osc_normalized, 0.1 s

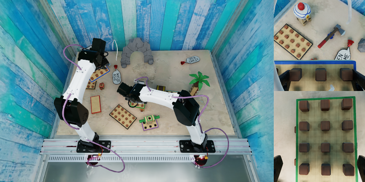R 296 42 86, 50 -6 -86, -20 -98 -4, 90. L 419 284 255, 52 30 -80, 59 -81 8, 77. Camera -152 25 943, 49 2 -87, 0 -100 -2

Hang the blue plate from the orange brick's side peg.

[0.000, 0.000, 0.000, 0.000, 0.000, 0.000, -0.99, 0.000, 0.000, 0.000, 0.000, 0.000, 0.000, 0.20]
